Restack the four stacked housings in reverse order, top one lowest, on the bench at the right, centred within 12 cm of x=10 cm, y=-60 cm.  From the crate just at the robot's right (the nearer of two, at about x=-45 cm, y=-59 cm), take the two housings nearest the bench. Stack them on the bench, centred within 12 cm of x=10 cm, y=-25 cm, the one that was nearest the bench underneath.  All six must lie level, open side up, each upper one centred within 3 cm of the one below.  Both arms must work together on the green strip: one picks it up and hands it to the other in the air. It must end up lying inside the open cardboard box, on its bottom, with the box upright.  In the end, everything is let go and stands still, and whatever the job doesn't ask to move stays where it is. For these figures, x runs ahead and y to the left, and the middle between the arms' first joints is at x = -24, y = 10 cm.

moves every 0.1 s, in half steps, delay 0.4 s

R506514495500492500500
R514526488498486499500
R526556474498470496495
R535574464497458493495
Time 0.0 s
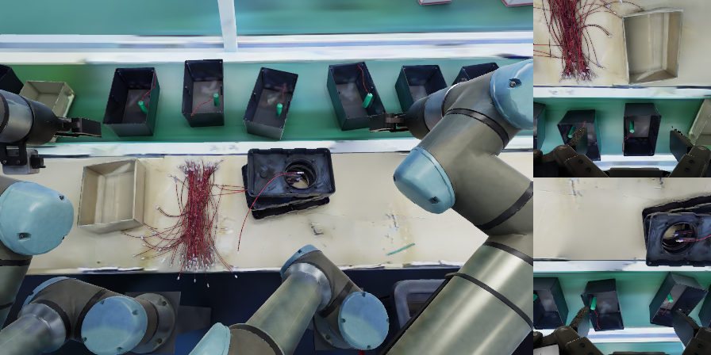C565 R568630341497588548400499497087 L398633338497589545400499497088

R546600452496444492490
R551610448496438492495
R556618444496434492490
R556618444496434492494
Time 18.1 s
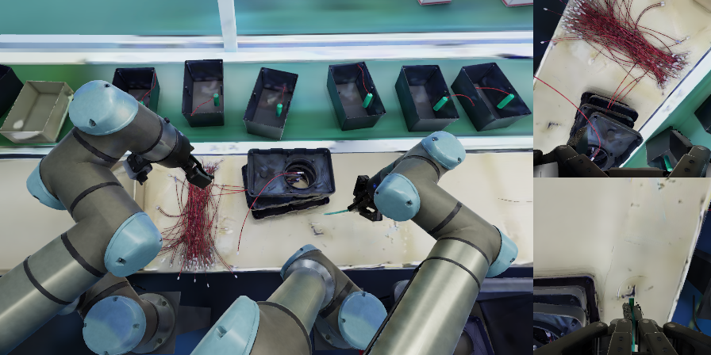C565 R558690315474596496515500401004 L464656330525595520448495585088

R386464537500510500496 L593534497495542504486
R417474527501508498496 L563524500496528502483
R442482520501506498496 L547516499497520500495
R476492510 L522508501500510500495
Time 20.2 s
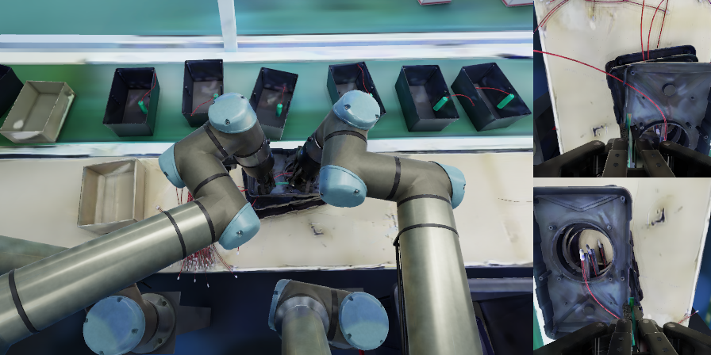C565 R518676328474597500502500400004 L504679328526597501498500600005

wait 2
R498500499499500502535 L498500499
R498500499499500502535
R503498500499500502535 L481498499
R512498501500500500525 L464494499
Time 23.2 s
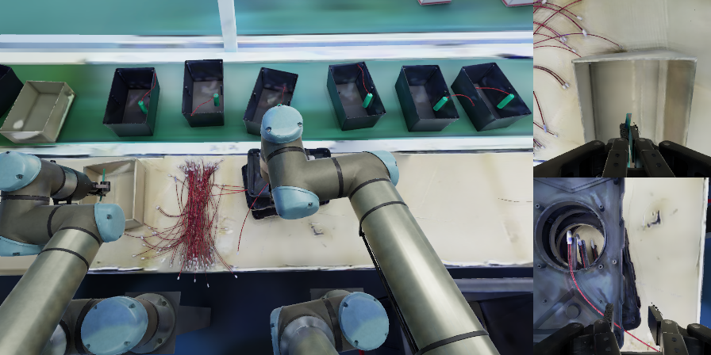C565 R506686325500600500503500400039 L378699330497597526401501488005

hold
hold
L498514503
L498530506
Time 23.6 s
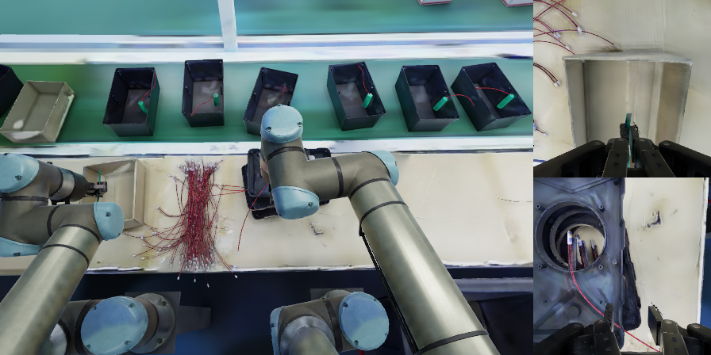C565 R506686325500600500503500400039 L376701330496597526401501484005

L498570506
L499594504
L500608500
L501602498
L501578498
L501558498
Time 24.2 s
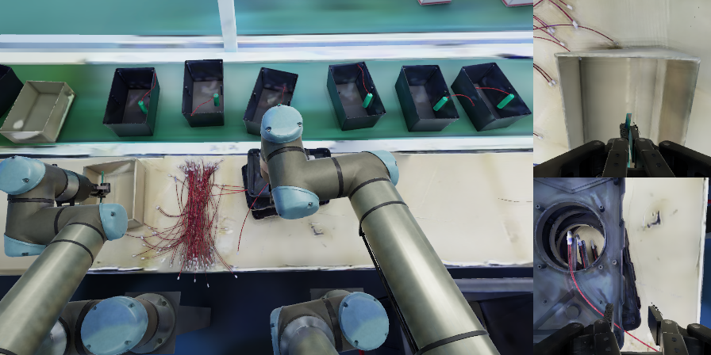C565 R506686325500600500503500400039 L376708331496596526401500484005

L501536498
L500532497
L500518497499500502517
L500508497499500502517
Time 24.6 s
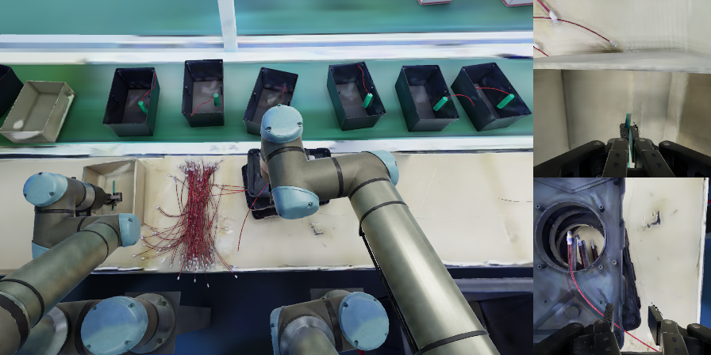C565 R506686325500600500503500400039 L376724331496597526401500484005

L501500498500500500517
L501500498500500500506
hold
hold
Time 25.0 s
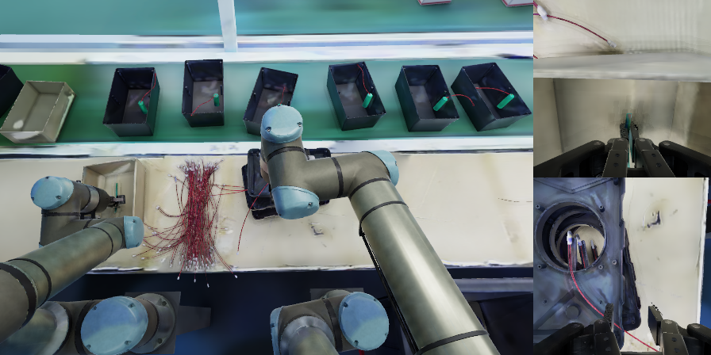C565 R506686325500600500503500400039 L375729331496597526401500484011

hold
hold
R508510503 L500486500
R517522507 L500470500
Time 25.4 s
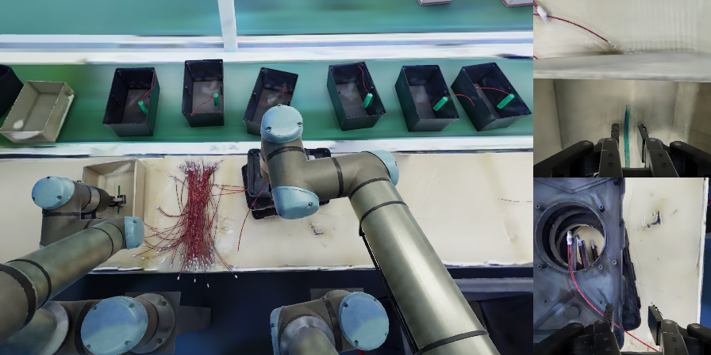C565 R506686325500600500503500400039 L376729331496597526401500484022

R523542509 L499434502
R523554509500498500500 L500412503
R515558506 L500382503
R508556503 L501370498
R503544500500500500482 L500360493
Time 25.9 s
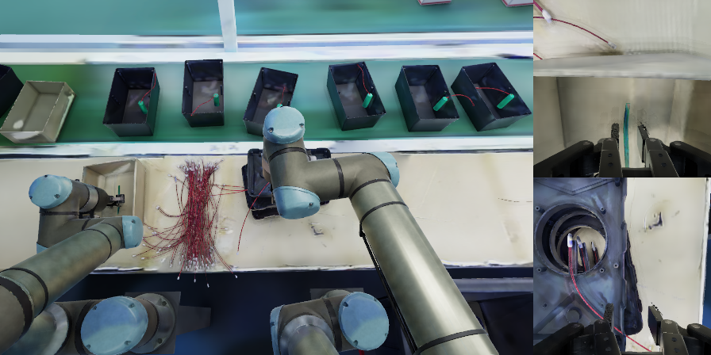C565 R508688326500600500503500400039 L376726331496597525401500484022

R501534498500500500482 L502360487
R501516498500500500461 L500376483
R501508498500500500474 L501390481
R501502498500500500479 L500426486
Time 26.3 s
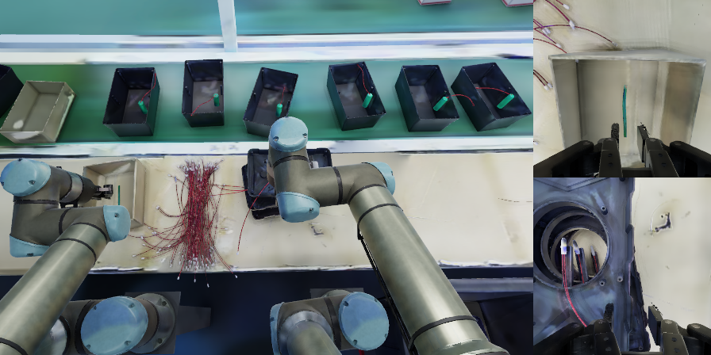C565 R510698327500600500504500400039 L376705330496597525401500484022

R501502498500500500493 L501446488
L501478496
L501488498
hold
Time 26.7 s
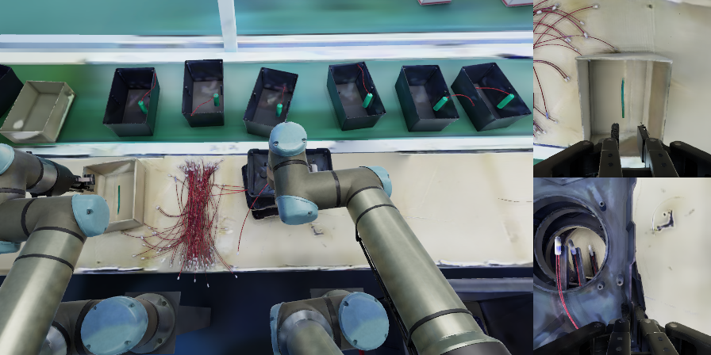C565 R510701327500600500504500400007 L376686328496597525401500484022

hold
R501484498
R503468500
R522454503500508500496
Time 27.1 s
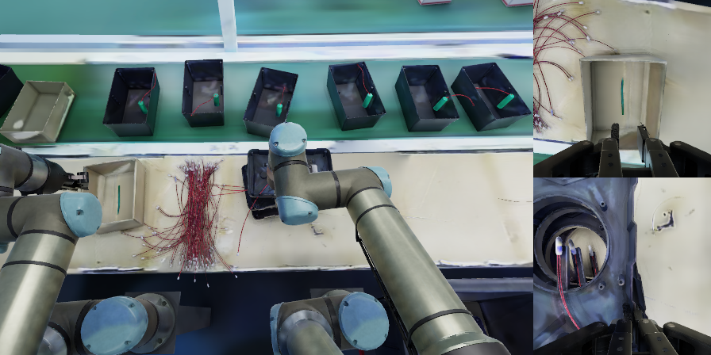C565 R510701327500600500504500400004 L376679326496597526401500484022

R541452507500514500496
R584468510500528500496
R608486513500536500496
R637500513503544500496
R643502512500546500496
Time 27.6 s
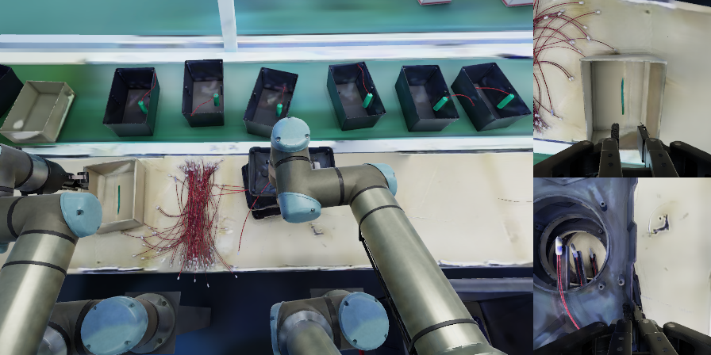C565 R512696327500600499502499400004 L376679326496597526401500484022

R650500512500548500496
R649502514500550500496
R647502513501548498496
R647502513500548500496
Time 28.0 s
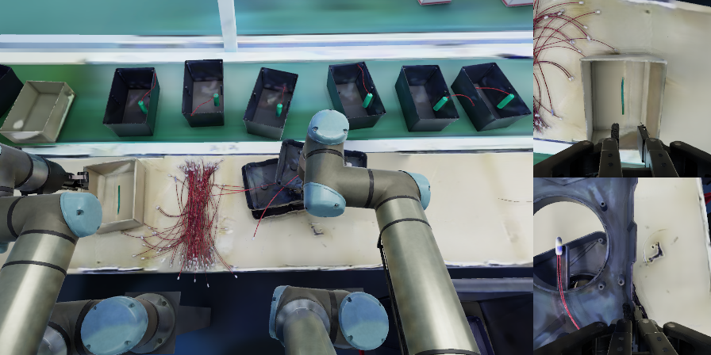C565 R532693329500600500479500402004 L376679326496597526401500484022

R647512513500548500496
R649518517502550501496
R643538515501548498496
R642548514500544500496
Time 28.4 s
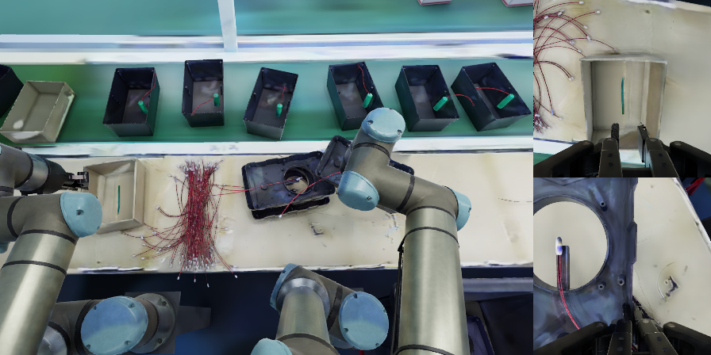C565 R559693331500600500450500413004 L376679326496597526401500484022

R636562512500542500496
R636564512500544500496
R632566514500544500496
R635566514500544500496
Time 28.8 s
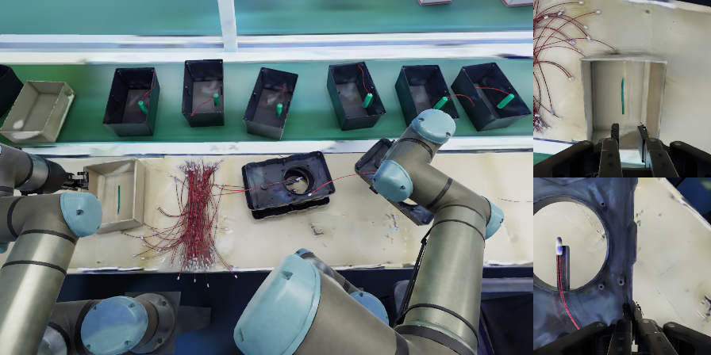C565 R586698333500600500427500432004 L376679326496597526401500484022

R624562511500538500496
R612556510501536498496
R579538509501526498496
R557526506500518500496
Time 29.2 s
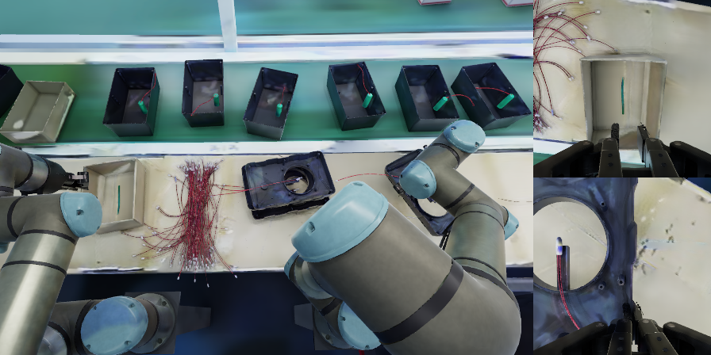C565 R607708335500600500413500452004 L376679326496597526401500484022

R527510504500508500496
R512504504
hold
hold
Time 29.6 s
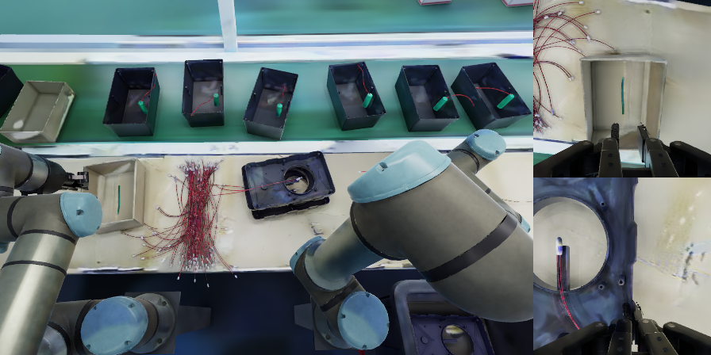C565 R628719337500600500404500474004 L376679326496597526401500484022

hold
hold
R500512500
R500526500
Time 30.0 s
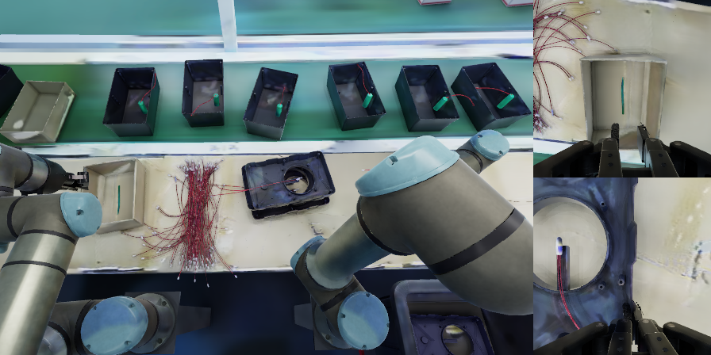C565 R630720337500600500403500476004 L376679326496597526401500484022

R500536500
R500536500
R500528500
R500522500
R500510500500500500535
R498506499500500500535
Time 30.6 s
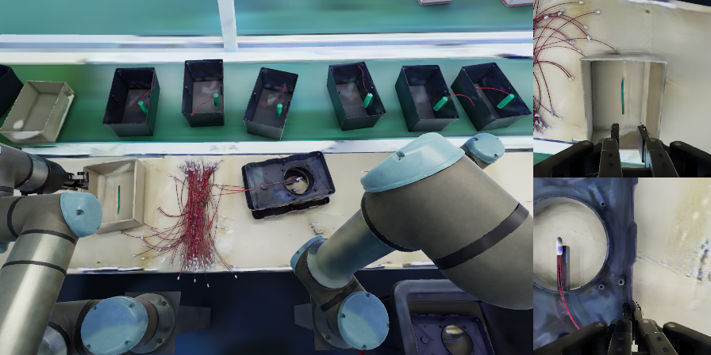C565 R630724337500600500403500476004 L376679326496597526401500484022

R498502499500500500535
R500500500500500500525
R500500500500500500513
hold
